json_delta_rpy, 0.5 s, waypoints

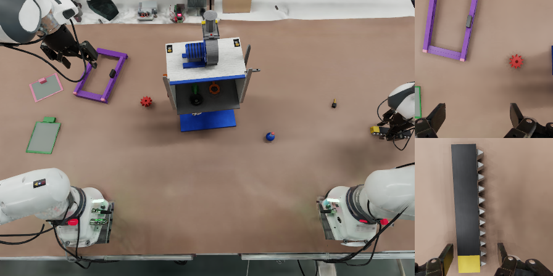R 315 -766 25, 0 1 -100, -99 12 0, 60. L 436 452 333, 0 0 -100, 0 -100 0, 84. Camera -51 23 935, 35 0 -94, 0 -100 -1

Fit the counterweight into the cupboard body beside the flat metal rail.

{"right": {"position": {"x": 4.5, "y": -2.6, "z": -8.1}, "rotation": {"roll": 0.0, "pitch": 0.7, "yaw": -0.5}}, "left": {"position": {"x": 0.8, "y": 0.9, "z": 0.2}, "rotation": {"roll": 0.1, "pitch": 0.0, "yaw": 0.3}, "grip": 0.97}}
